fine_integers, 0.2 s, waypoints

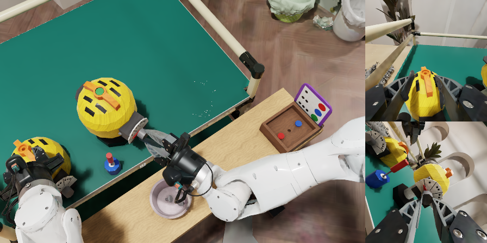R 501 -20 116, 93 35 3, 15 -47 87, 24. L 591 249 145, 86 3 -52, 6 -100 5, 44. Camera 141 101 964, 36 -23 -90, -54 -84 0
50065,-1962,11560,14431,12370,18449,2404,59136,24940,14477,27233,1183,15394,4412

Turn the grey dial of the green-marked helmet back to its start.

50052,-1848,11555,12384,13509,16896,0,59136,24950,14482,27234,1171,15412,4440
